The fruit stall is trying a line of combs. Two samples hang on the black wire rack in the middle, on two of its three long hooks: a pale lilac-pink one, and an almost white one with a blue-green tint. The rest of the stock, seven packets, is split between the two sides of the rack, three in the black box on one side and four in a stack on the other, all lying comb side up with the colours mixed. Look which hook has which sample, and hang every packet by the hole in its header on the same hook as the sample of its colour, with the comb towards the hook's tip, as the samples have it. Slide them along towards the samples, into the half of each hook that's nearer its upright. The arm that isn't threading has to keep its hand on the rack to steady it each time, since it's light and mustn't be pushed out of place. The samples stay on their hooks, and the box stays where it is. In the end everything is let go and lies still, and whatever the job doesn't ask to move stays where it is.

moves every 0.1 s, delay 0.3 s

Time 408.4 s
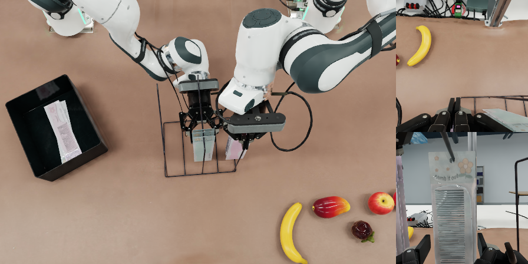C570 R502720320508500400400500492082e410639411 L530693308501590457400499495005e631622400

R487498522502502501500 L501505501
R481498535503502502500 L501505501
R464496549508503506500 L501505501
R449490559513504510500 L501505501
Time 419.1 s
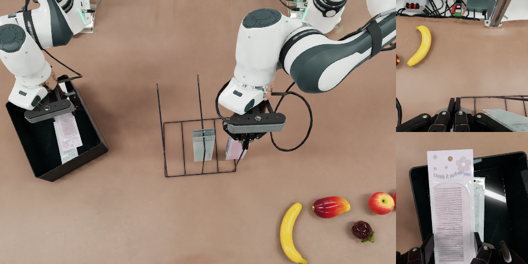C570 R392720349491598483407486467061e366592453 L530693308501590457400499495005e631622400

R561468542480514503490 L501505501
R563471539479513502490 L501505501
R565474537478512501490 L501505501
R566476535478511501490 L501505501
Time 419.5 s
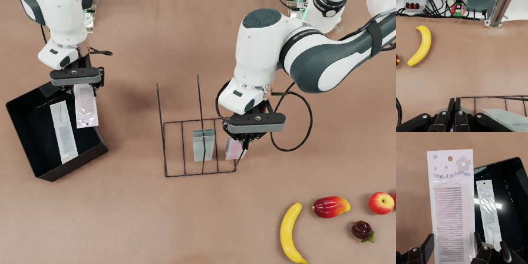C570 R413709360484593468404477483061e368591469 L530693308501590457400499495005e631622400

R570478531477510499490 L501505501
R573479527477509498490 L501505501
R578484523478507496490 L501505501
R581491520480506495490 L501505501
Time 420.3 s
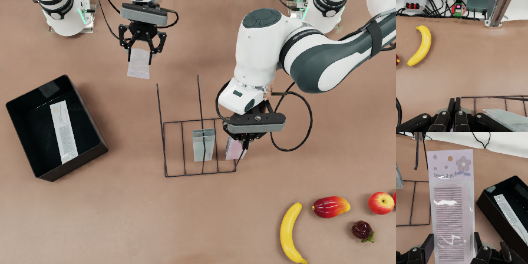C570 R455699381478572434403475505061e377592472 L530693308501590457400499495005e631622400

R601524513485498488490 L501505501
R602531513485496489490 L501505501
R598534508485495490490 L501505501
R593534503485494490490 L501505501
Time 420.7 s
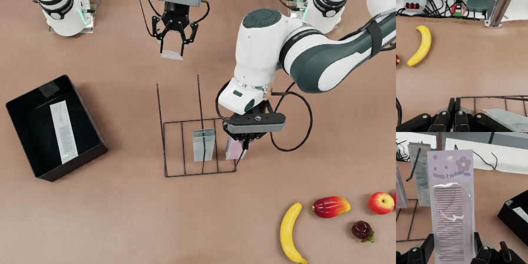C570 R484698386487557419401485506061e390599447 L530693308501590457400499495005e631622400

R580531494486494491490 L501505501
R569528486488494492490 L501505501
R551522477490496493490 L501505501
R537518471492497494490 L501505501
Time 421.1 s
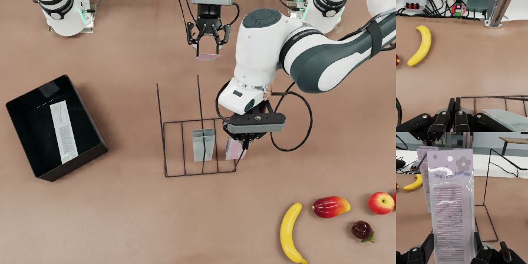C570 R511708388498546411400494499061e408615433 L530693308501590457400499495005e631622400

R524511474494498495490 L501505501
R517507480496498496490 L501505501
R514503490497498496490 L501505501
R512500497498497497490 L501505501
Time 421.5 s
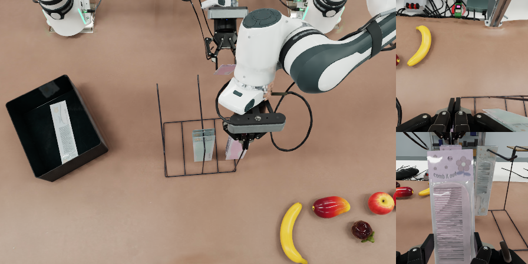C570 R522716379502540408400497497061e418626430 L530693308501590457400499495005e631622400

R511499501498497497490 L501505501
R510499501498497497490 L501505501
R510500500498497498490 L501505501
R509501499498497498490 L501505501
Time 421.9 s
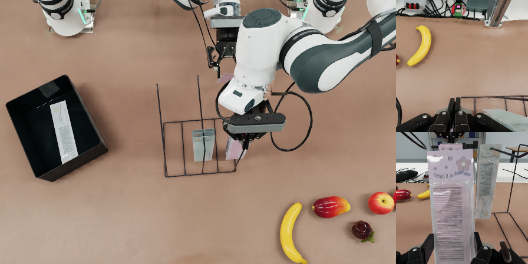C570 R523717375501539408400498498061e419629429 L530693308501590457400499495005e631622400

R509501501498497498490 L501505501
R509501502498497498490 L501505501
R510501503498497498490 L501505501
R510501504498496498490 L501505501
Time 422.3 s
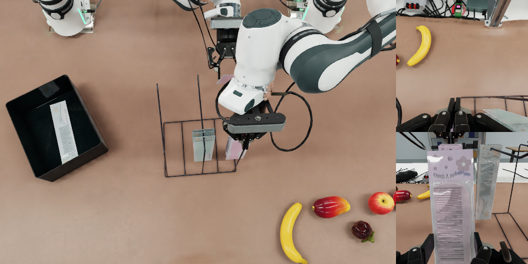C570 R523717374501539408400498498061e419629429 L530693308501590457400499495005e631622400

R510501504498496498490 L501505501
R508501504498497498490 L501505501
R504501504 L501505501
R502500503 L501505501
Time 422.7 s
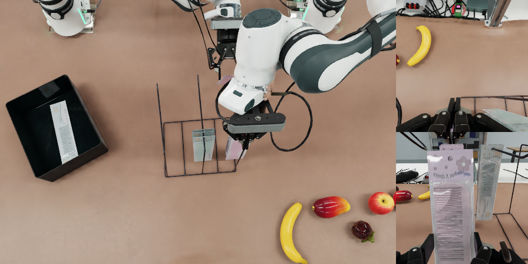C570 R524717374502539408400499497061e419629429 L530693308501590457400499495005e631622400

L501505501
L501505501
R499499499 L501505501
R498499499 L501505501
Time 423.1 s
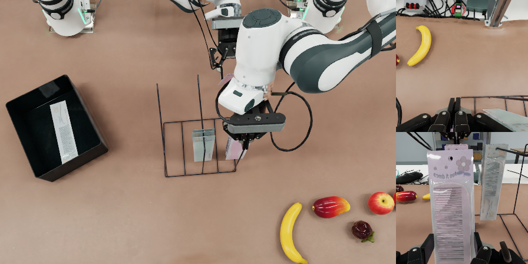C570 R526717375505538408400500495061e420629429 L530693308501590457400499495005e631622400

R499499499 L501505501
L501505501
L501505501
L501505501
L501505501
L501505501
R499498498 L501505501
R499498497 L501505501
R499498496 L501505501
R500498495 L501505501
R500498495 L501505501
R501499495 L501505501
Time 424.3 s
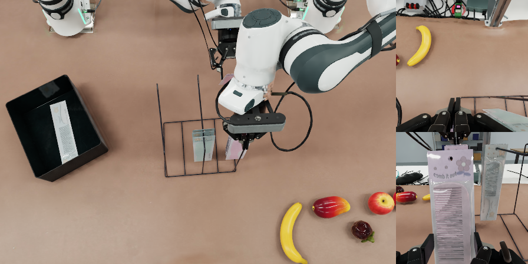C570 R526717374505537407400500495061e420629429 L530693308501590457400499495005e631622400

R501499495 L501505501
R501500495 L501505501
R501500497 L501505501
R501500498 L501505501
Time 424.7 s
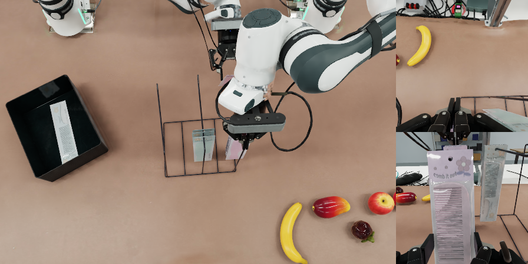C570 R526717373505537407400500495061e419629429 L530693308501590457400499495005e631622400

L501505501
L501505501
L501505501
L501505501
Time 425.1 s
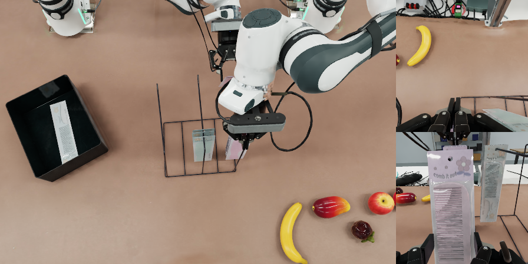C570 R526717372505537407400501495061e419629429 L530693308501590457400499495005e631622400

L501505501
L501505501
L501505501
L501505501
L501505501
L501505501
L501505501
R500500499 L501505501
R500500498 L501505501
R500500497 L501505501
R501501497 L501505501
R501501496 L501505501
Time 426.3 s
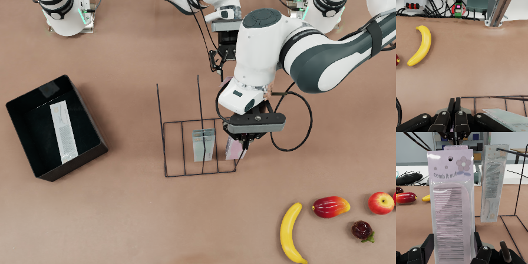C570 R526717372505537407400500495061e419629429 L530693308501590457400499495005e631622400

R501502496 L501505501
R500502496 L501505501
R500503497 L501505501
R500503497 L501505501
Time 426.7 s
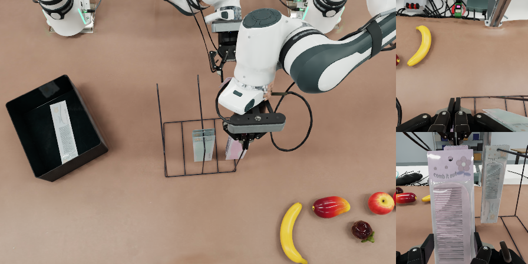C570 R526717371505537407400500495061e419629428 L530693308501590457400499495005e631622400

R500503496 L501505501
R500503496 L501505501
R500503496 L501505501
R500503496 L501505501
R500503496 L501505501
R500503496 L501505501
R500503497 L501505501
R500503497 L501505501
R500503498 L501505501
R500502499 L501505501
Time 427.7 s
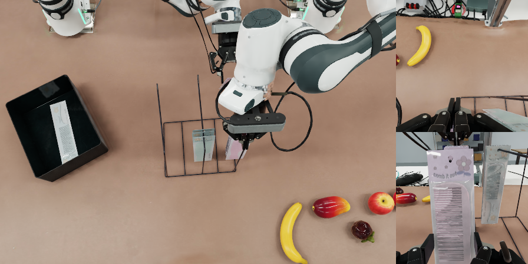C570 R526717370505537407400500494061e419630428 L530693308501590457400499495005e631622400

R500502500 L501505501
L501505501
L501505501
L501505501
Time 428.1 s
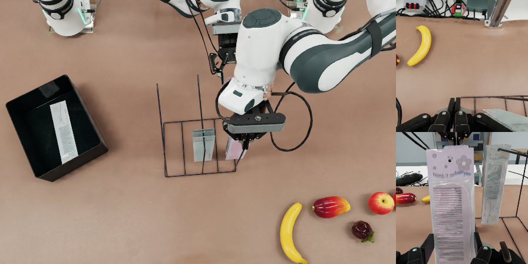C570 R526717370505537407400500494061e419630428 L530693308501590457400499495005e631622400

L501505501
L501505501
L501505501
L501505501
L501505501
R501498502 L501505501
R501497502 L501505501
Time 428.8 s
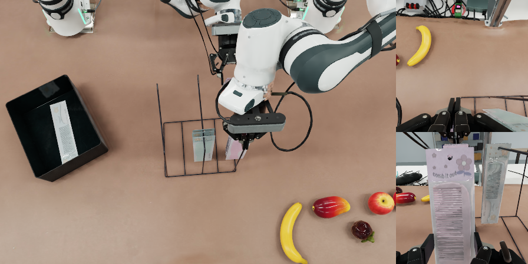C570 R526718369505538407400500495060e419630428 L530693308501590457400499495005e631622400

R501497502 L501505501
R501499500 L501505501
R501500497 L501505501
R501501496 L501505501
R501501496 L501505501
R501502496 L501505501
R501502496 L501505501
R501502497 L501505501
R500502497 L501505501
R500502497 L501505501
R500501497 L501505501
R501501498 L501505501
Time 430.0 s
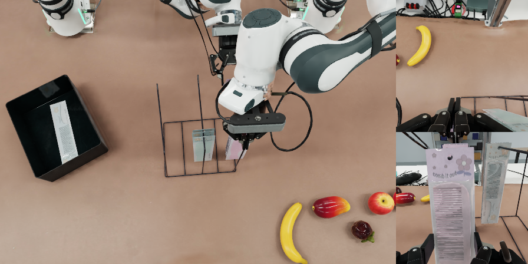C570 R526718369505538408400500495060e419631428 L530693308501590457400499495005e631622400

L501505501
L501505501
L501505501
L501505501
L501505501
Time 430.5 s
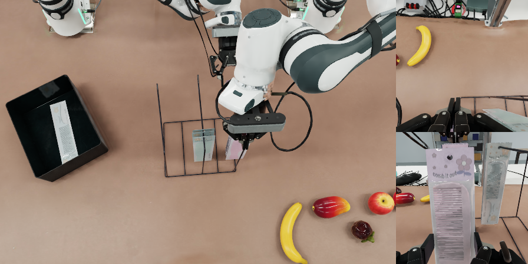C570 R526719368505537407400500495060e420631427 L530693308501590457400499495005e631622400

L501505501
R500500499 L501505501
L501505501
R500501496 L501505501
R500502494 L501505501
R500503491499500500490 L501505501
R501505488 L501505501
R501505485497501500490 L501505501
R501504482496501500490 L501505501
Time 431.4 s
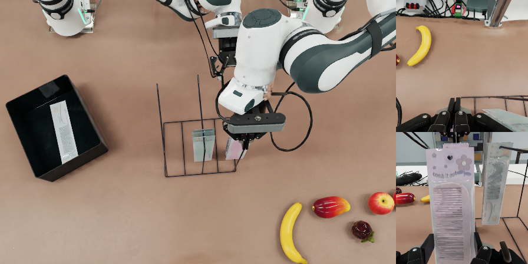C570 R526719367505537407400500495060e420631427 L530693308501590457400499495005e631622400

R502503479494501500490 L501505501
R502501478493501499490 L501505501
R503501478492501499490 L501505501
R503501479491501498490 L501505501
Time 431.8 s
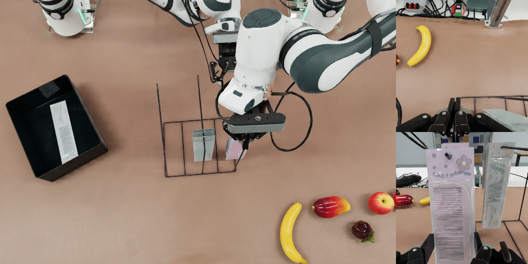C570 R526720362505535406400499495060e420633426 L530693308501590457400499495005e631622400

R503501480491501498490 L501505501
R503500480490501497490 L501505501
R502499480490502497490 L501505501
R502499480490502497490 L501505501
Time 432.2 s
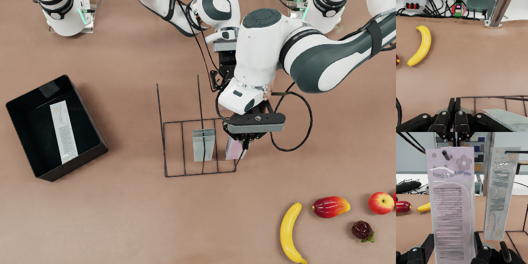C570 R527721355505528404400498494060e421637425 L530693308501590457400499495005e631622400

R502499480490502496490 L501505501
R502499480489502496490 L501505501
R502499480489502496490 L501505501
R502499480490502496490 L501505501
